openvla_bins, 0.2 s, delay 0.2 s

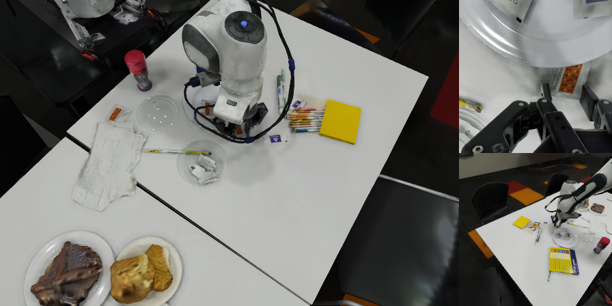R 28 -52 821, 1 48 88, 93 -32 17, 37. Camera 716, 0 -46 -89

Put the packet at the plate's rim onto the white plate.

128 122 113 128 128 128 59
